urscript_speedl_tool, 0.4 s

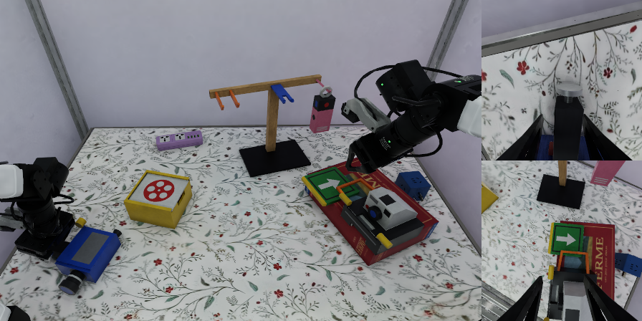R 251 436 499, -26 87 42, 86 1 50, 55. L -450 621 411, -24 97 6, 21 -1 98, 55. Camera 647, -1 65 76, 100 1 0

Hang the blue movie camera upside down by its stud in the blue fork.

speedl(in_tool([0.000, 0.000, 0.000, 0.00, 0.00, 0.00]), a=5) # right
rq_move(102) # right
speedl(in_tool([0.000, -0.001, -0.002, 0.00, 0.00, 0.00]), a=5) # left
rq_move(114) # left
